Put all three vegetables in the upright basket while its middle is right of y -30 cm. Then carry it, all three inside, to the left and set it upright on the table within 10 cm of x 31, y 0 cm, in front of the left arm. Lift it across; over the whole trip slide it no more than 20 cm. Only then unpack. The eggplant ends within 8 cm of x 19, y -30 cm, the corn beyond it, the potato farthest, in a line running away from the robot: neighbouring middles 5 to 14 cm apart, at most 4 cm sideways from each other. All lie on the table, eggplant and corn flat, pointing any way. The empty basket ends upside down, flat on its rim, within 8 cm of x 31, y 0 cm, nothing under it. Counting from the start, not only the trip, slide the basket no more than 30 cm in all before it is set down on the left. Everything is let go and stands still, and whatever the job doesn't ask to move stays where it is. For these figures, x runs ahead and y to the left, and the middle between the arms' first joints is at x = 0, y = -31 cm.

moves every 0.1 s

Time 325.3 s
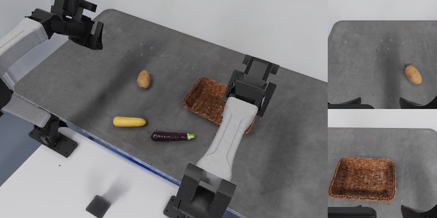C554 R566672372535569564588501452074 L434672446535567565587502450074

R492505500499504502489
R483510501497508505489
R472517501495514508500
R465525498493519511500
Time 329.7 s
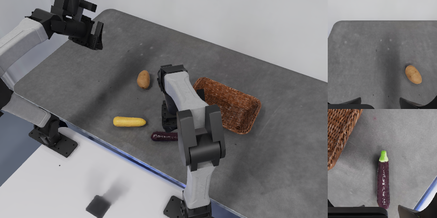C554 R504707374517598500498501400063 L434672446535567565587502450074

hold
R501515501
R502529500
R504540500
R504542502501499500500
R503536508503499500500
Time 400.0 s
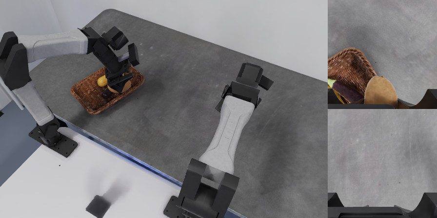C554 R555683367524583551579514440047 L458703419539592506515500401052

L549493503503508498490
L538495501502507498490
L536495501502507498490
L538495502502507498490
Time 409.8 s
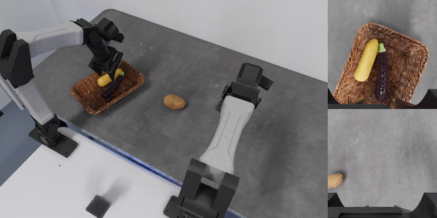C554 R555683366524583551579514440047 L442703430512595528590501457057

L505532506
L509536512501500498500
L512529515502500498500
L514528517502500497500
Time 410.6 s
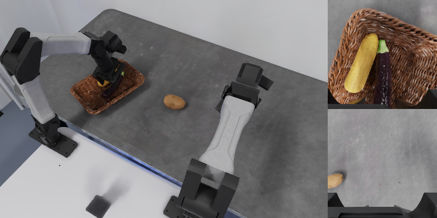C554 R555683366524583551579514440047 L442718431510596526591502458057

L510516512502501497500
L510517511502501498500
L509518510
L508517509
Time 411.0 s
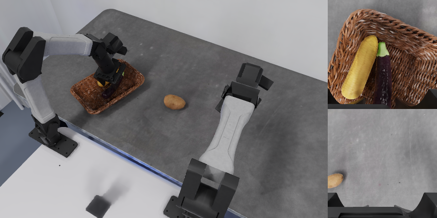C554 R555683366524583551579514440047 L443721432510596527591502458057

L508516509
L508516509
L508513509
L507511508
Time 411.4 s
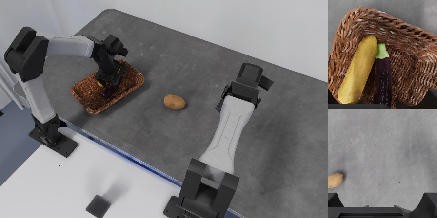C554 R555683366524583551579514440047 L443723433511596527591502458057

L507509507
L506508507
L506508506
L505508506
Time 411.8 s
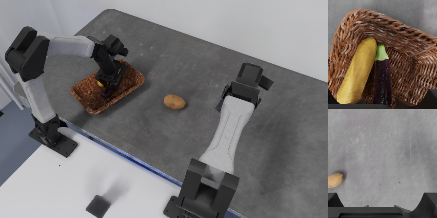C554 R555683366524583551579514440047 L444723434511595528591502458057

L505507505
L503504503
L502501502
hold
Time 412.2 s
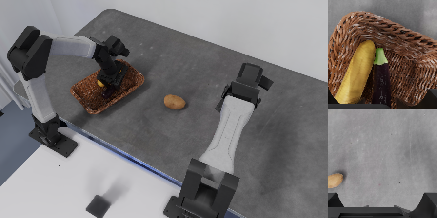C554 R555683366524583551579514440047 L445725435512595528591501458057

hold
hold
hold
L500500499499500500460
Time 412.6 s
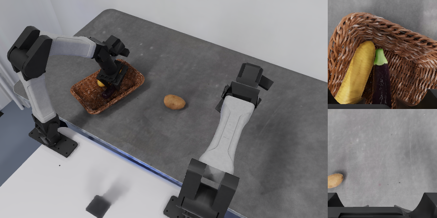C554 R555683366524583551579514440047 L445725435512595529590502457050

L500500499499500500460
L500500499499500500460
L500500499500500500470
L500500499500500500472
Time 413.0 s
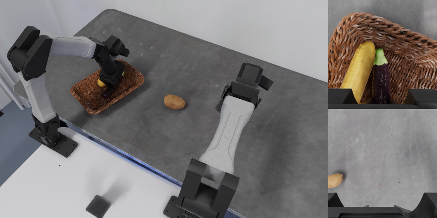C554 R555683366524583551579514440047 L445725435512595529590502457027

L500500499500500500473
L500500499500500500474
hold
L499487497
L497474494
L498453486500502500490
L500433479500505499490
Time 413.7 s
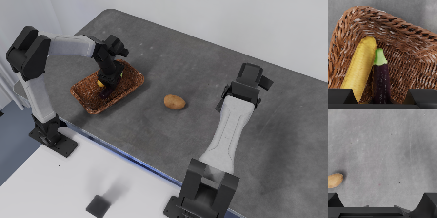C554 R555683366524583551579514440047 L443721433510596526590502457026

L509428473502512497490
L517434463502519497490
L520459454500524500490
L519477451498526501490
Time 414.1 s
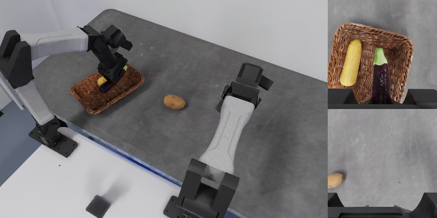C554 R555683366524583551579514440047 L448706426517595528583502444026

L519486454498526501490
L521486457499526499490
L522486458500526498490
L523485459501526497490
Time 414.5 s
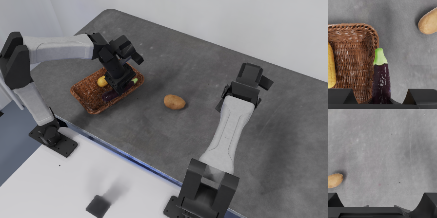C554 R555683366524583551579514440047 L456706411521596519562502422026

L523485460501526497490
L523485461501527497490
L525485461500527497490
L526485462500527497490
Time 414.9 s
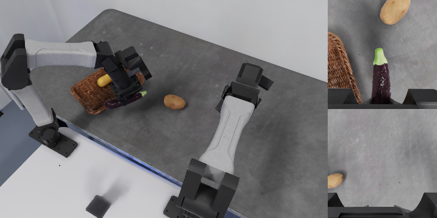C554 R555683366524583551579514440047 L463705399526596513539502408026

L528486462500527497490
L528490462500527498490
L527492461499527499490
L527492461499527499490
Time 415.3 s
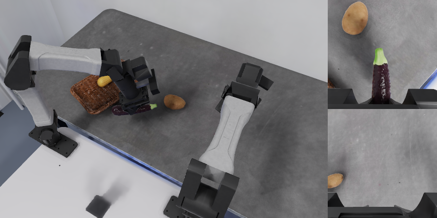C554 R555683366524583551579514440047 L471704387529596505512502401026

L527498462499526499490
L527504463499525498490
L521505471499519499490
L523513479499514497490
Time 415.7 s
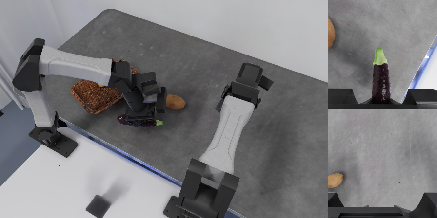C554 R555683366524583551579514440047 L475709377525597498489501401026

L527519484500511495490
L529524486500509493490
L524521487499508494490
L517521490499505495490
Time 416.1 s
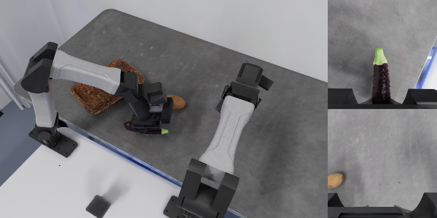C554 R555683366524583551579514440047 L481716374527596496482501402026

L515519492499503496490
L513518493499503496490
L512517493499503497490
L510514493499502497490
